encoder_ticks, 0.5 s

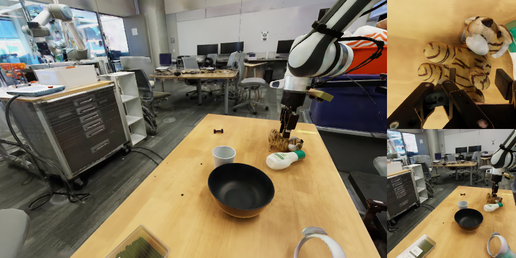R joints -53 23 12 -126 4 146 -57, 420 -339 71, 4 13 -99, -19 97 12, 50. Camera 482 349 394, 40 -81 -43, -90 -42 -5
1445,2307,2181,612,2099,3711,1404,50

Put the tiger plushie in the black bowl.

1445,2305,2181,610,2099,3711,1404,10
